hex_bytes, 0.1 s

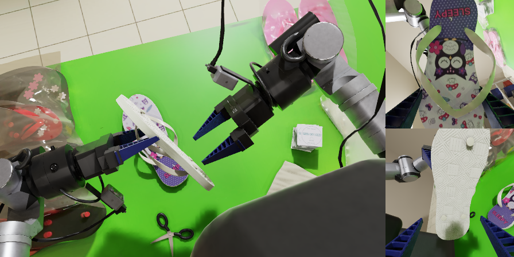R 17 693 174, -80 29 -53, -15 75 65, 102. L -76 676 194, 94 -3 33, -14 87 48, 90. Camera 926, 0 96 29, 100 0 0

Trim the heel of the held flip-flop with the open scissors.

7228348837227C17380006F08AC7B478C78F6A986E
